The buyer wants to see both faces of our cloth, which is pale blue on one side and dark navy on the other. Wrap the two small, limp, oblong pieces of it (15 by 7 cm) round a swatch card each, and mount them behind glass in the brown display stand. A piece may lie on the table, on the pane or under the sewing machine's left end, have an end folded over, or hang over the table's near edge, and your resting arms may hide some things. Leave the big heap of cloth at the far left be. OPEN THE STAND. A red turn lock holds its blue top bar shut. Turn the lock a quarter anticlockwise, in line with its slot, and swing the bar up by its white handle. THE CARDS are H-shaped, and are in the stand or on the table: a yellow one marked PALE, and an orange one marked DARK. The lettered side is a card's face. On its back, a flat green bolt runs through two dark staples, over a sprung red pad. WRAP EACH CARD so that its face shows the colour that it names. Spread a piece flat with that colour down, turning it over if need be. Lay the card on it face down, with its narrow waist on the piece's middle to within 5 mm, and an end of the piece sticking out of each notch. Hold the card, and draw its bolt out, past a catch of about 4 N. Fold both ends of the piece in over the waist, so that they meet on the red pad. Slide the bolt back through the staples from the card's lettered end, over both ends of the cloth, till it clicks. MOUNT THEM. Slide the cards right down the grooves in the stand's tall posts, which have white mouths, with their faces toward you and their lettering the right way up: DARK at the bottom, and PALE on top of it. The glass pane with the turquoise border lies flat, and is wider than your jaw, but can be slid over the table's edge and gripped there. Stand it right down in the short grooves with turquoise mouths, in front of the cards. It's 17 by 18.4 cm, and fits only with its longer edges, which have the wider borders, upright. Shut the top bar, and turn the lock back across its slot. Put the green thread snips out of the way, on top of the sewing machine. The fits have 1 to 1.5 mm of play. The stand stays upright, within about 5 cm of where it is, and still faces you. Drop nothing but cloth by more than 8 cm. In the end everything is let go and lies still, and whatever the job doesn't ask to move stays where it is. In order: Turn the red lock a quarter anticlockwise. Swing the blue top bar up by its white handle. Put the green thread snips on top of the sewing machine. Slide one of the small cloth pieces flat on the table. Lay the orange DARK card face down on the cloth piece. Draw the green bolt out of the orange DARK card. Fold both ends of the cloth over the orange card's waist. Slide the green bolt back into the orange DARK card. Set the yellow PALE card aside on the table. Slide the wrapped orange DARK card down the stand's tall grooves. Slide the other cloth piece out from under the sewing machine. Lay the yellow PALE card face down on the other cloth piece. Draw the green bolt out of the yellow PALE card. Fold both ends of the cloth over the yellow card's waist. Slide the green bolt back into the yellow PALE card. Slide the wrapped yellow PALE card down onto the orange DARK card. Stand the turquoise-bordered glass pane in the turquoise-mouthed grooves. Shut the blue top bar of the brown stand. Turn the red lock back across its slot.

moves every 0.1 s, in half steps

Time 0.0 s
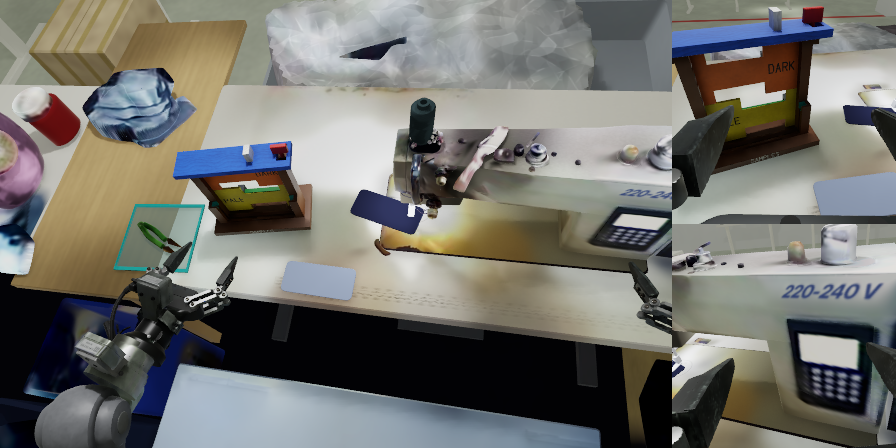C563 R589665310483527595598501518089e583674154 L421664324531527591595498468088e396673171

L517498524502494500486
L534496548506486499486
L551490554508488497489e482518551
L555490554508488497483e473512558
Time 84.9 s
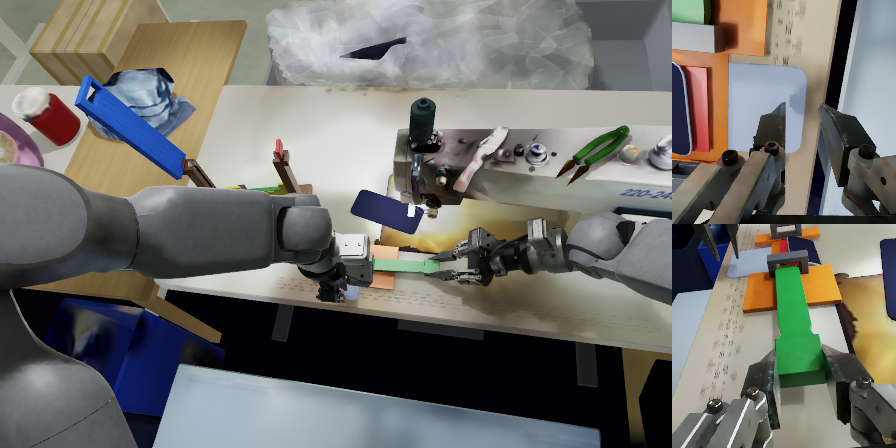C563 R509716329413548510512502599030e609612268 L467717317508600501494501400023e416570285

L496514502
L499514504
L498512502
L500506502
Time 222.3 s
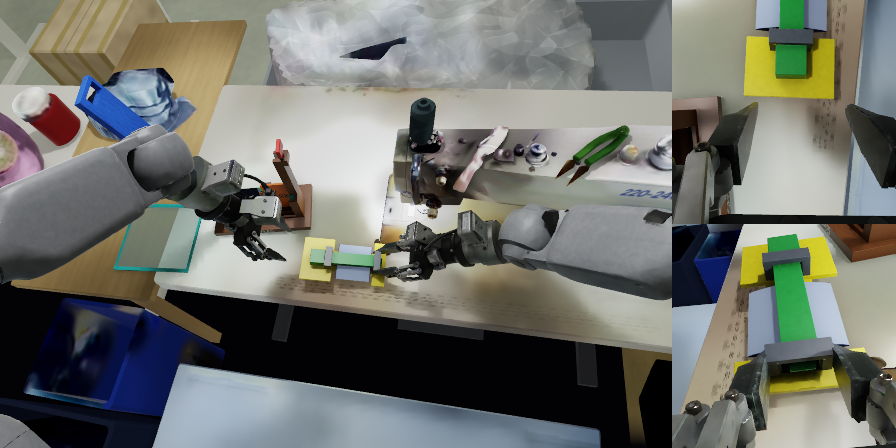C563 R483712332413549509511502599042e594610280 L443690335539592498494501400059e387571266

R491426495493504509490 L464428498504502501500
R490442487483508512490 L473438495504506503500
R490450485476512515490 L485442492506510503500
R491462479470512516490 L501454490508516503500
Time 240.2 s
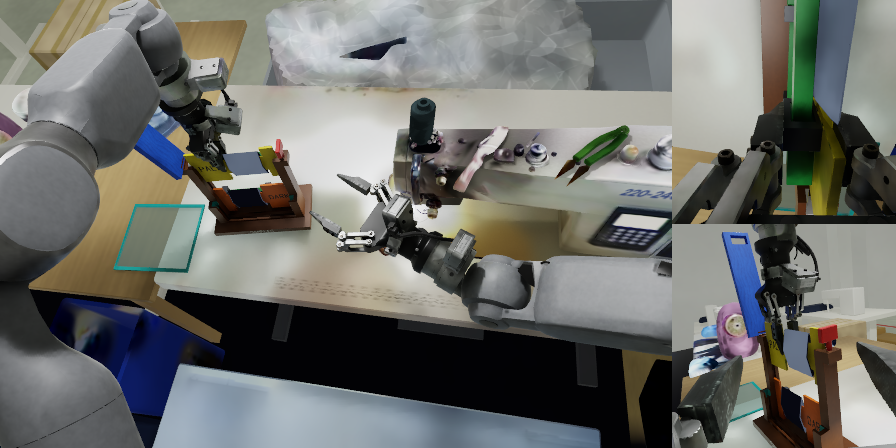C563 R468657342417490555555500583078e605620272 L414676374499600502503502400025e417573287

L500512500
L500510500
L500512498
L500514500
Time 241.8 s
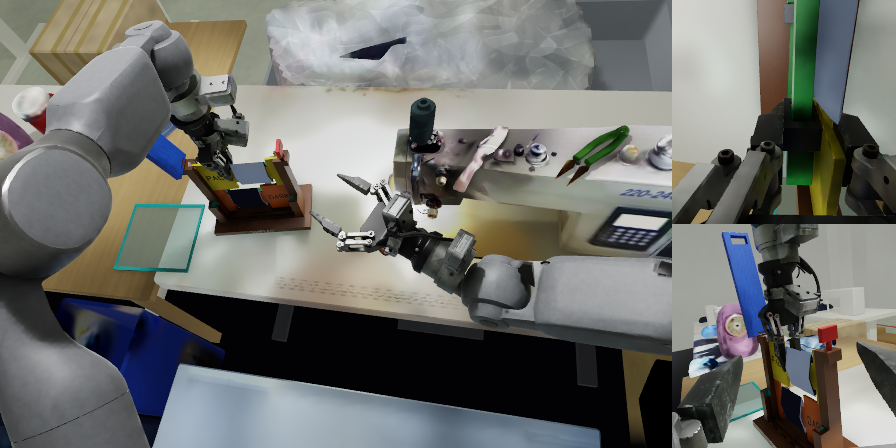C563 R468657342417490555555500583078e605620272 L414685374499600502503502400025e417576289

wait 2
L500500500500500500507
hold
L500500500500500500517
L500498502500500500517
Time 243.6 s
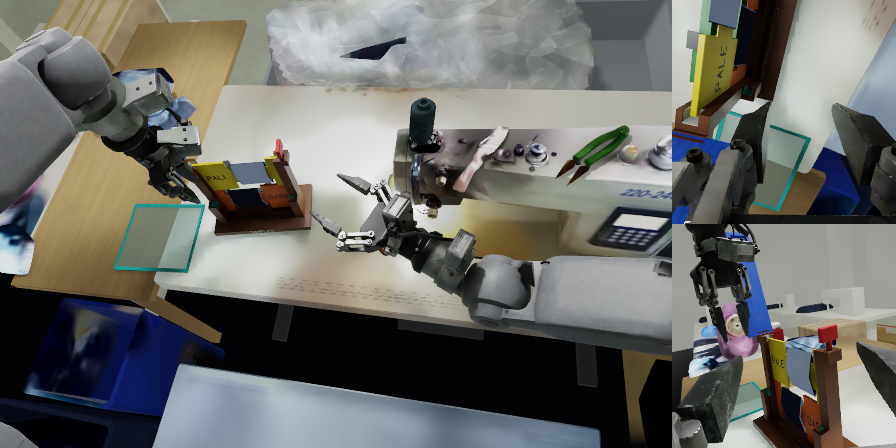C563 R468657342417490555555500583078e605620272 L408665350511599506528503404041e399556263

L479504448501482492500
L469512463501480494505
L456520471503472494505
L437534482503468494510e443526465
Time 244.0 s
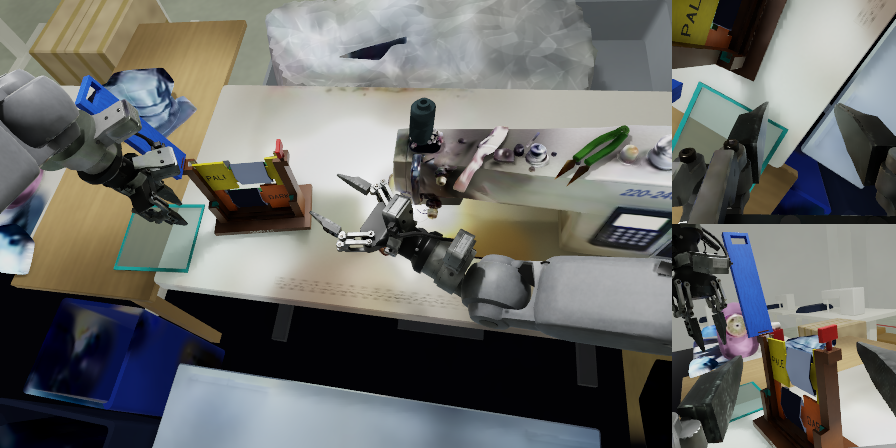C563 R468657342417490555555500583078e605620272 L399669342514599509545502411046e390556255

L439536495503470494507e451532480
L456526505503478496505
L451528508502476498507
L443532509502472498506
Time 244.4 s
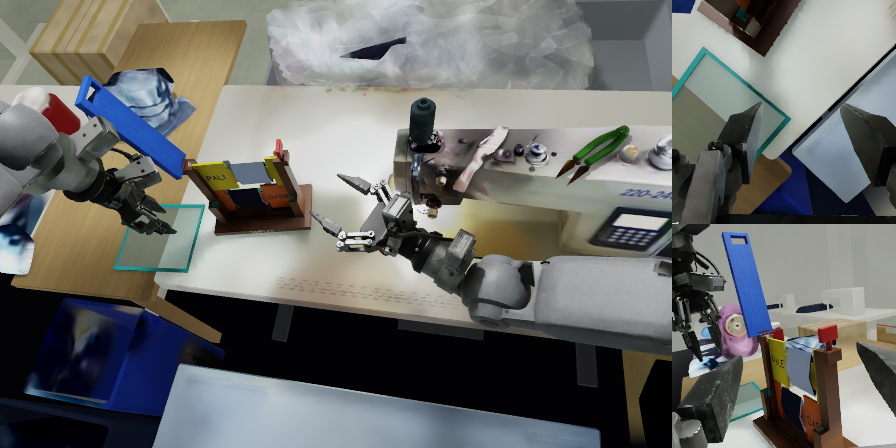C563 R468657342417490555555500583078e605620272 L389675343515598513560502420054e384561252

L444532505502474498505
L447532509504476498507
L443534513504472498506
L447530509502476500505
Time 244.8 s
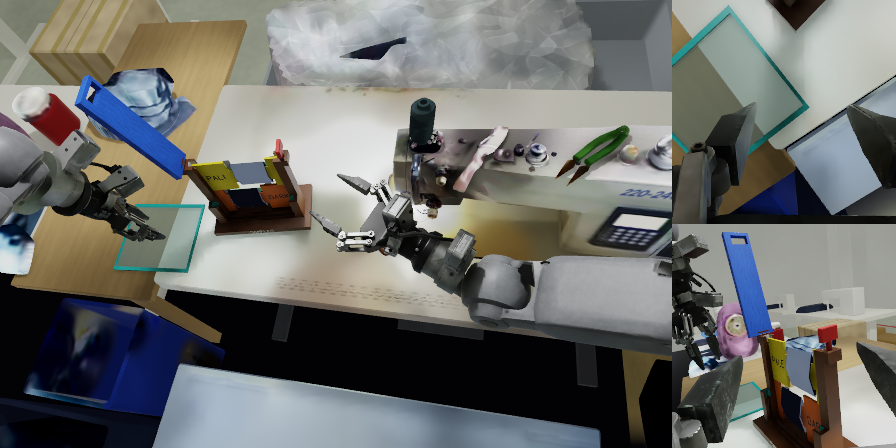C563 R468657342417490555555500583078e605620272 L380681344514597517573502431061e379566252

L452532518502476500507
L453538530504470498506
L462532521504476498505e505514522
L472530532504478498500e512512531
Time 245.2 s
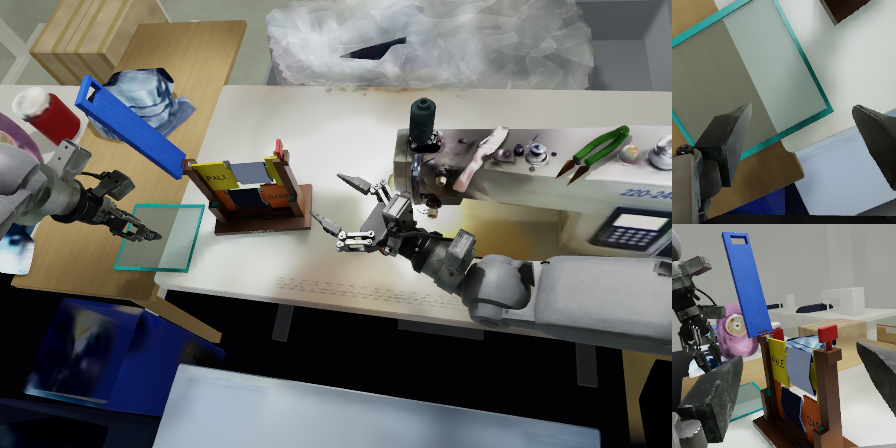C563 R468657342417490555555500583078e605620272 L371689348513597522585501447068e378572256

L470534548504472500500
L474532537504478500500
L485528542504480500500
L491530558506476499500e524524547
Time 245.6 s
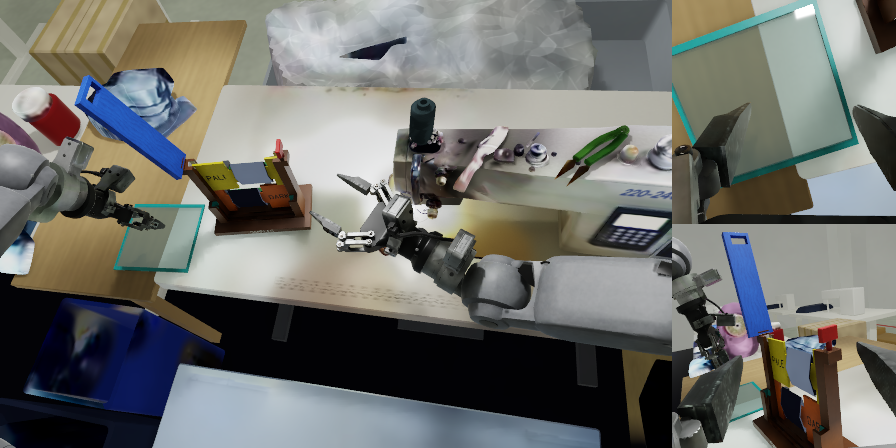C563 R468657342417490555555500583078e605620272 L368696356510596526593501462068e380577262

L493532557504478500500e531522553
L493530557504480501500
L494532563506478501500
L502530564506480499500
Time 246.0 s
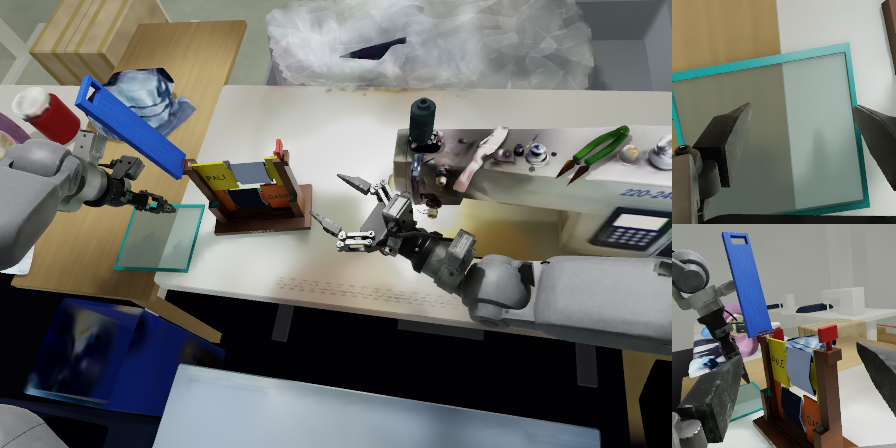C563 R468657342417490555555500583078e605620272 L368703368506595530597501477068e385583271

L501518542504488500500e529520537
L498514536502490502500e530514535
L494514533502488502500
L496514531502488502500
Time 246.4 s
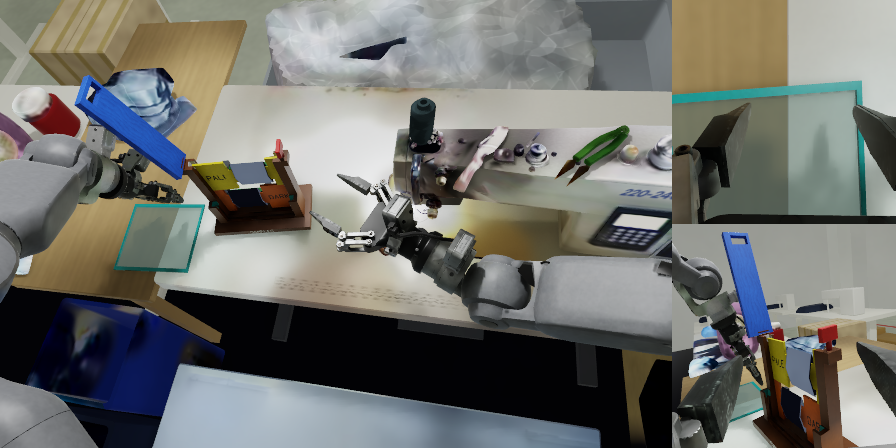C563 R468657342417490555555500583078e605620272 L368707374504595532599501486068e389587278

L497510529502492500500
L503506528504494500500
L500504520502494500500e525506521
L500504518502496500500e527502521
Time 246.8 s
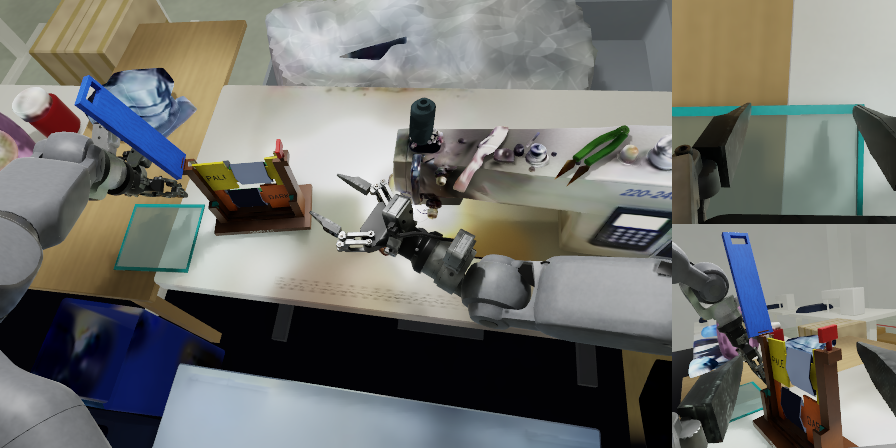C563 R468657342417490555555500583078e605620272 L369709378504594534600499491068e391590281

L494502517502496504500
L494506513
L500504514500496500500
L501500512
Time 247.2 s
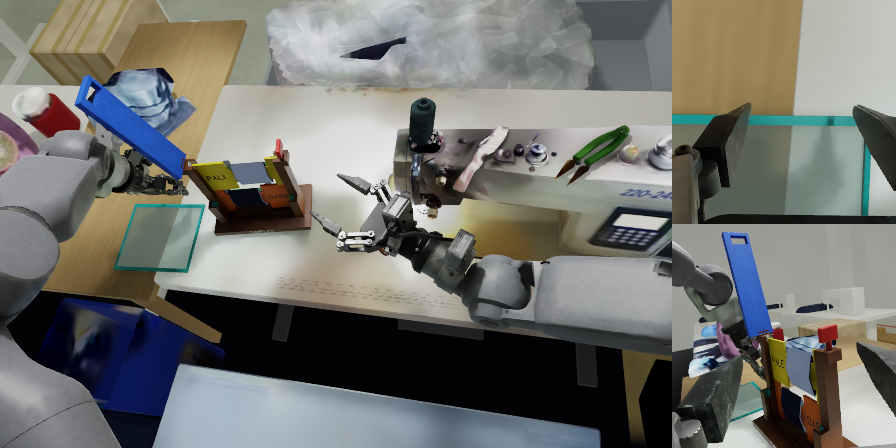C563 R468657342417490555555500583078e605620272 L368710380502594534600501493068e394592283

L501496510e511498507
L503496506e511494505
L498496502
L498496502
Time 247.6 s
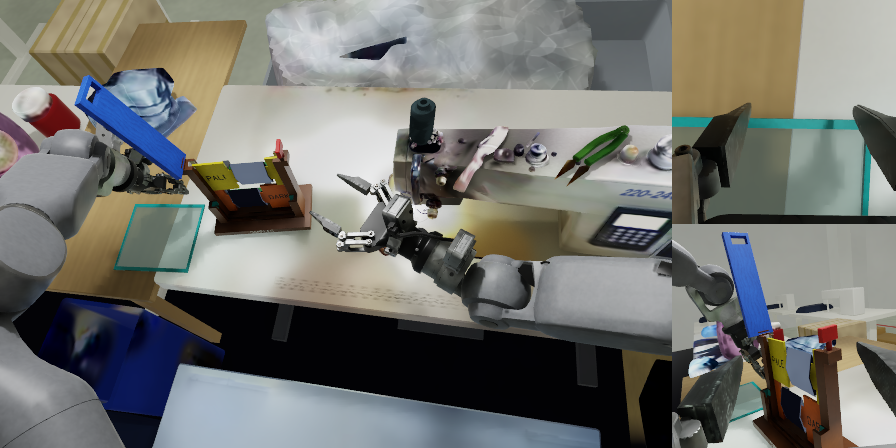C563 R468657342417490555555500583078e605620272 L368710381502594534600501494068e395592284

L500496504
L500496504
L500496504
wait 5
L498516500
L498528500
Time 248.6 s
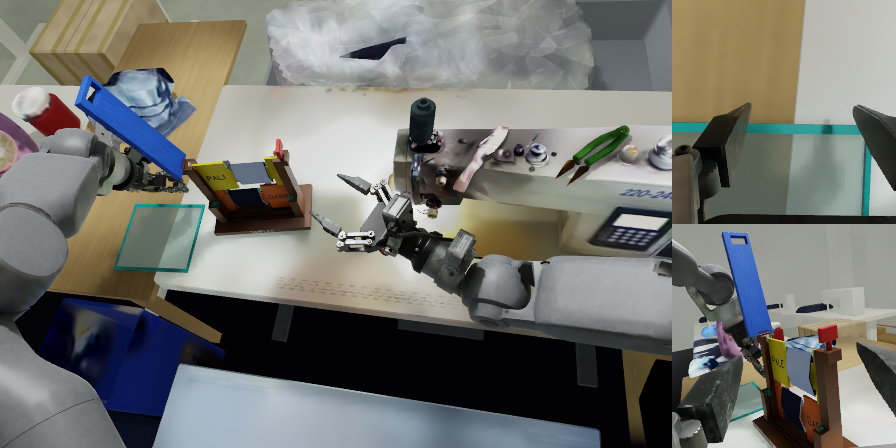C563 R468657342417490555555500583078e605620272 L368710382502594535600501494068e395592284

L498536498
L500524498
L500518500
L500518500e513508510
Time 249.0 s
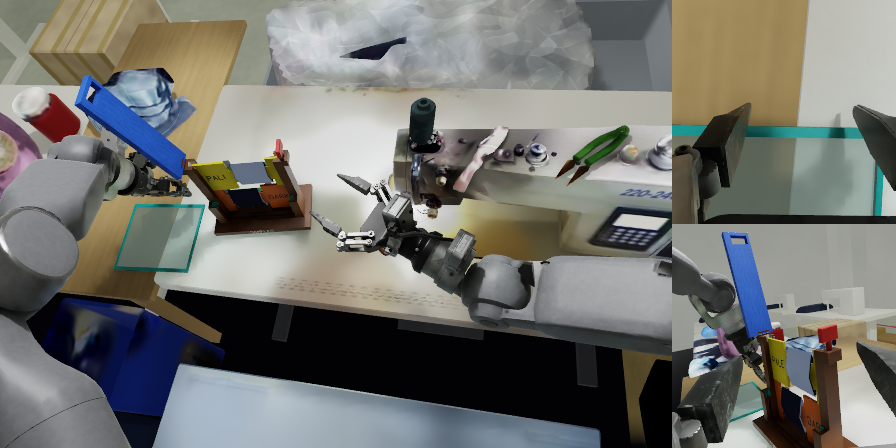C563 R468657342417490555555500583078e605620272 L368715382502594535600500494068e396596285

L500520498e516510512
L493520495
L494520497
L498522498
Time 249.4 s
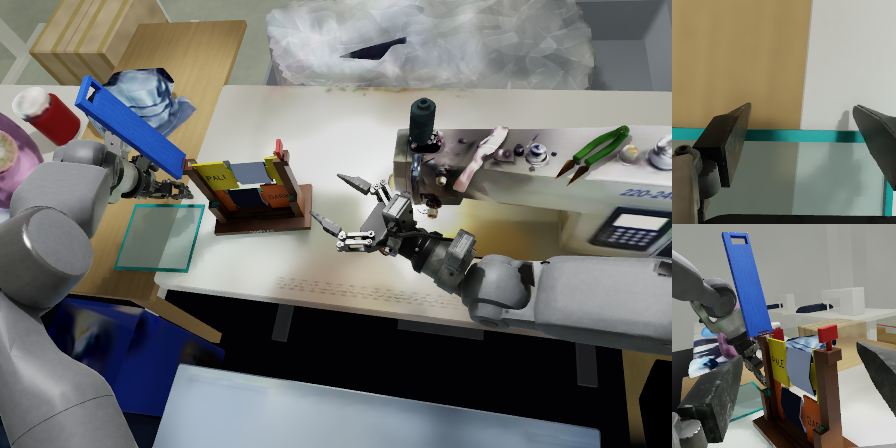C563 R468657342417490555555500583078e605620272 L367718382502594534600501494068e398598287

L500516498
L502508498
hold
hold
L502504500
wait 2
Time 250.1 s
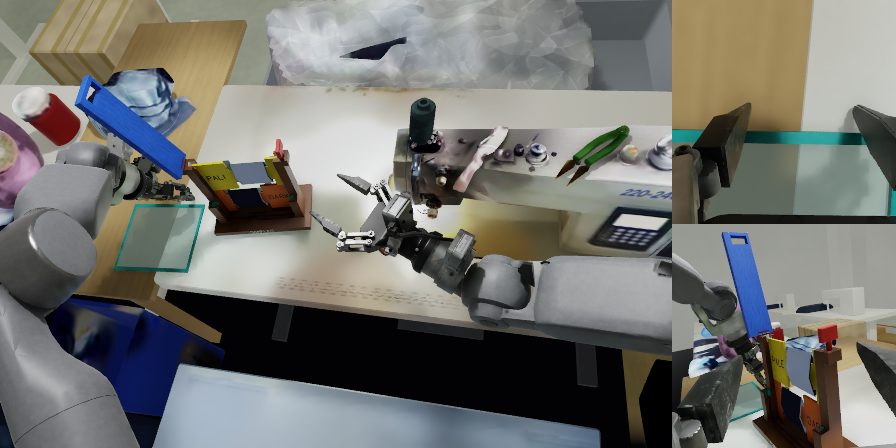C563 R468657342417490555555500583078e605620272 L367719382502594534600501494068e398600287

L500504498
L500506500
L500508500
L500508500
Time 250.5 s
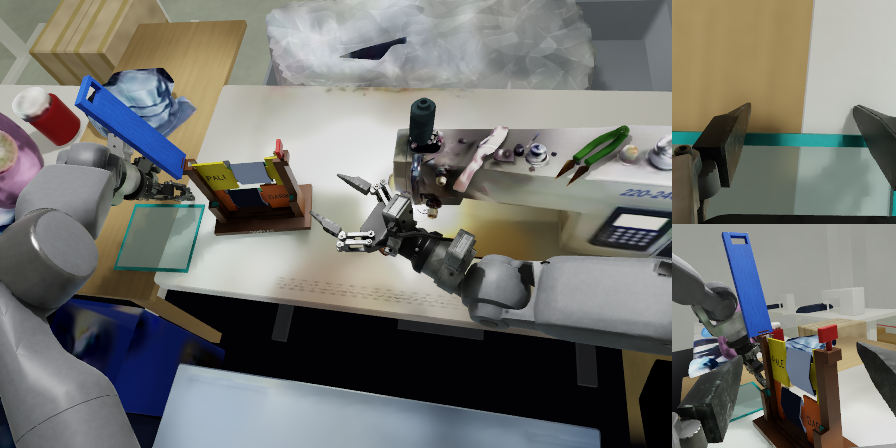C563 R468657342417490555555500583078e605620272 L367720382502594535600501494068e398600287

L500500500
L500500500
hold
hold
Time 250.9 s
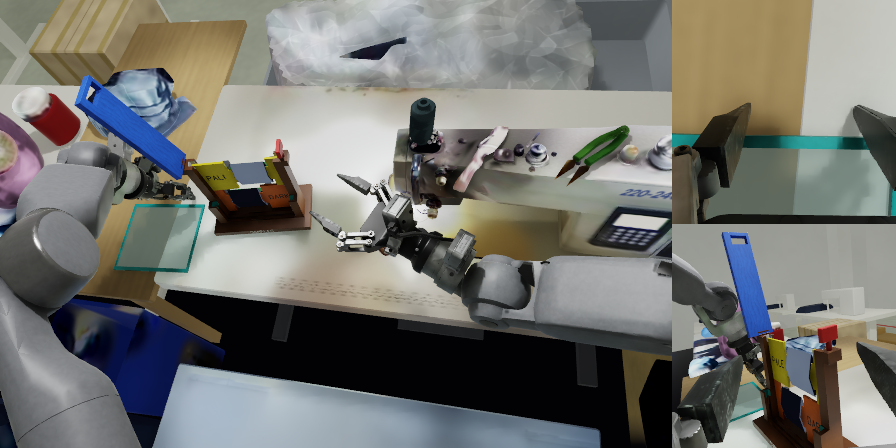C563 R468657342417490555555500583078e605620272 L368720383502594535600500494068e398601288

L498502486496500500500
L497502476494500501500
L500502466488508501500
L503504459486514504500
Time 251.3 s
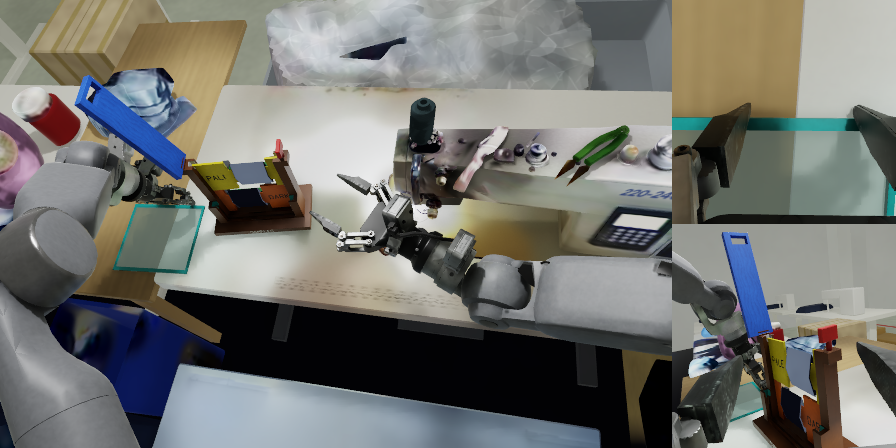C563 R468657342417490555555500583078e605620272 L368720378502595530599501490068e398599288

L503502461486518504500
L507504457484520502500
L503502459486520504500e521490509
L501502460489520505500e521484507
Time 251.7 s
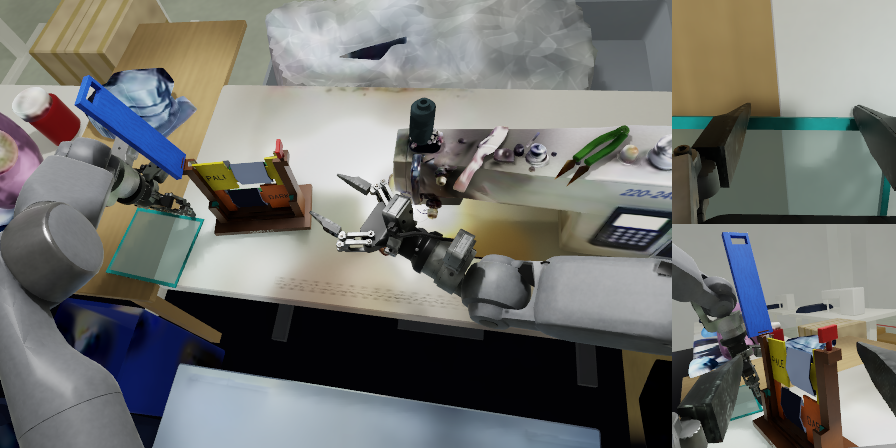C563 R468657342417490555555500583078e605620272 L370720371504598521597501475068e401597289

L501502456491520505500
L500502454492520503500
L500504454494520501500
L501504456496520500500
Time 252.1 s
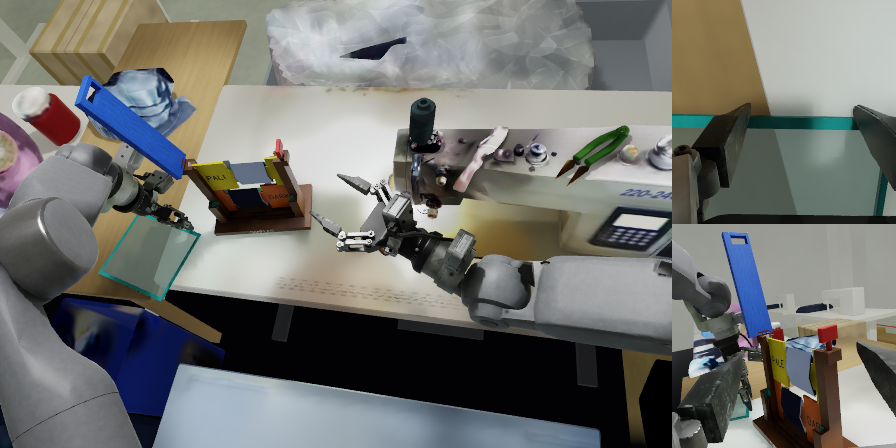C563 R468657342417490555555500583078e605620272 L370720364505599516592502461068e402592288

L498504454498520500500
L496504452498520500500
L494504450498518500500
L492504453498518498500
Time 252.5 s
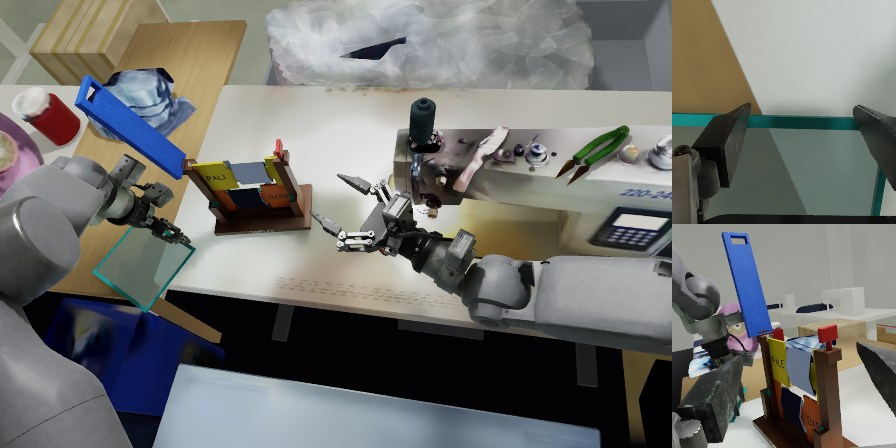C563 R468657342417490555555500583078e605620272 L370720358507599516586503449068e401588286

L490504453498520498500
L488504453498520500500
L488502453498520500500
L488504453498518500500
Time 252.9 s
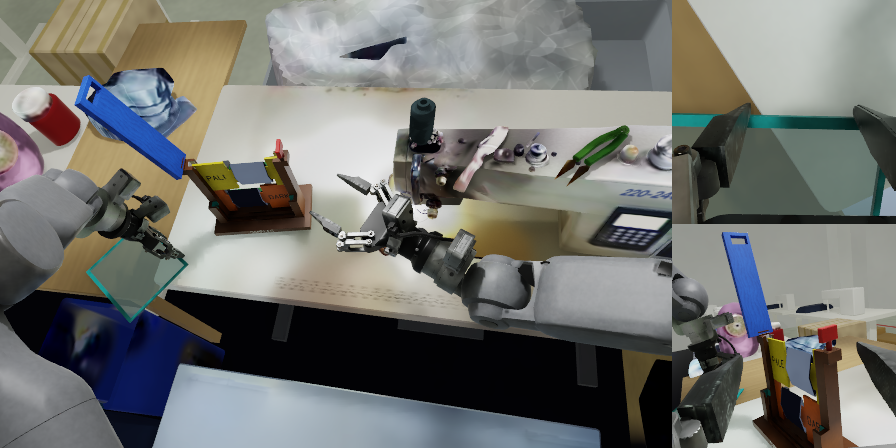C563 R468657342417490555555500583078e605620272 L368720350509599514576502435068e399585284

L487504457498516500500
L487504463498514500500
L486504469498512500500
L491504477498506500500
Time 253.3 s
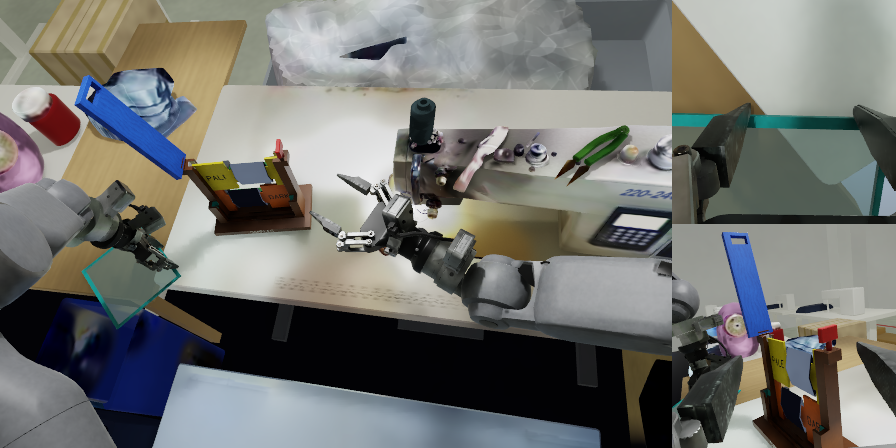C563 R468657342417490555555500583078e605620272 L367720345511599513569502428068e397583282

L491504479498504500500e487498490
L491502479498506500500e487496490
L492502481498508500500
L494504481498508500500
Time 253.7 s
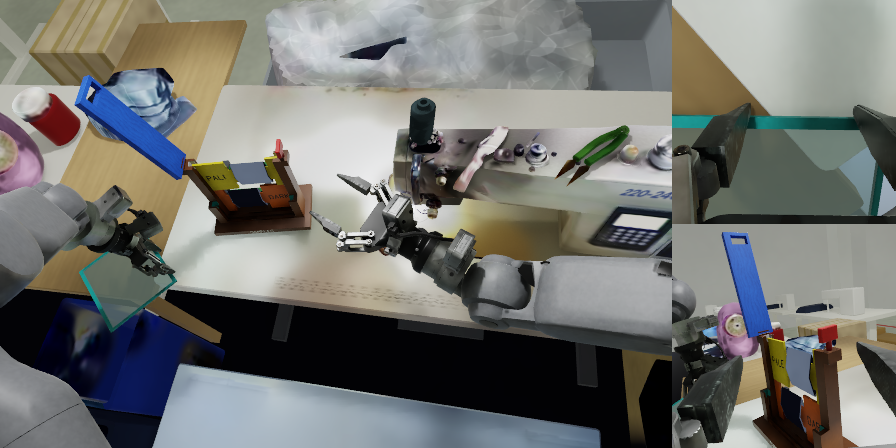C563 R468657342417490555555500583078e605620272 L366720342511599512565502424068e396582281

L491504479500508500500
L492502483
L494502487
L497504492
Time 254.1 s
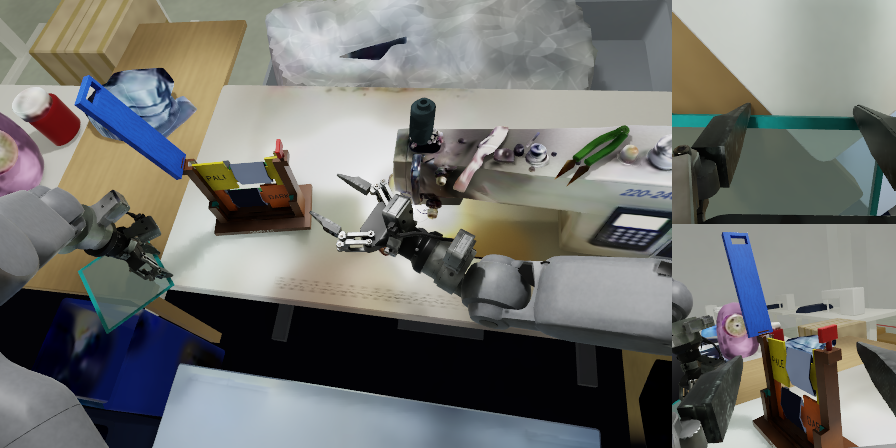C563 R468657342417490555555500583078e605620272 L365720341512599512563502422068e396582280

L497504492
L497502492
L497502494
L497504494
L497502494
L498502496
